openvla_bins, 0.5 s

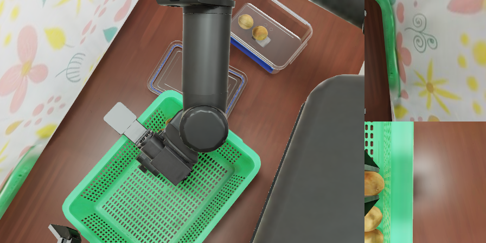R -69 69 822, -19 4 98, 65 -74 16, 31. L -251 215 586, -67 -33 66, 57 -80 17, 107. Camera 840, 0 -21 -98

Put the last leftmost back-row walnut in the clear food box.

156 102 66 128 127 128 25 128 128 128 128 128 128 255
